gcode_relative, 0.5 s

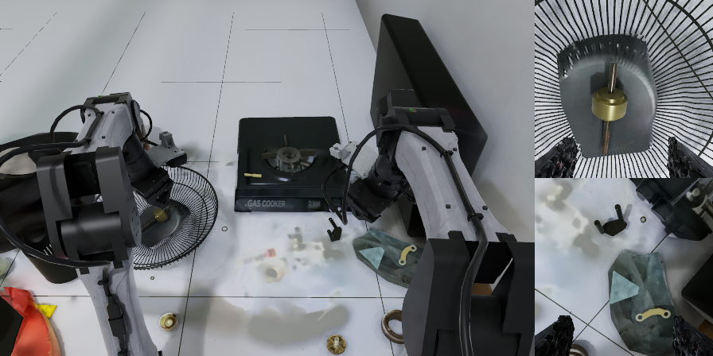R 346 -163 185, 29 5 -96, 70 -69 17, 63. L 400 275 104, 12 -10 -99, -58 -81 2, 58. Camera -146 -12 745, 70 5 -72, 8 -100 0

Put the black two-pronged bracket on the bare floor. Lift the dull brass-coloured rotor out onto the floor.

T1 G91 G1 X29.5 Y25.0 Z-49.9 A-5.7 B4.7 C18.2 S62.2
T2 G91 G1 X1.5 Y0.7 Z-11.5 A0.4 B-0.1 C-0.9 S58.0
